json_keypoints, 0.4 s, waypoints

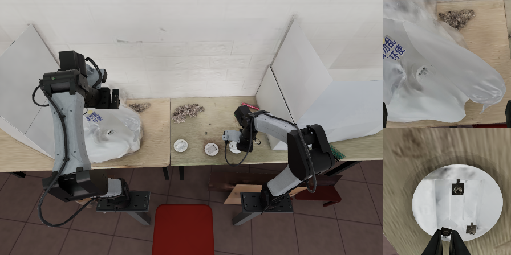R 238 -218 28, 1 -1 -100, 97 -23 1, 9. L 274 341 306, 49 0 -87, 1 -100 1, 98. Camera -186 41 867, 54 -2 -84, 0 -100 3
{"right": {"points": [236.9, -216.3, 147.7, 223.5, -214.3, 27.5, 252.1, -221.0, 27.8]}, "left": {"points": [215.7, 341.2, 410.5, 274.9, 282.1, 306.2, 274.0, 400.2, 305.6]}}

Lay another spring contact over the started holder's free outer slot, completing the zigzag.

{"right": {"points": [237.1, -217.6, 149.3, 216.2, -212.5, 29.2, 259.3, -223.1, 29.4]}, "left": {"points": [215.6, 341.2, 410.6, 274.9, 282.0, 306.3, 274.0, 400.1, 305.6]}}
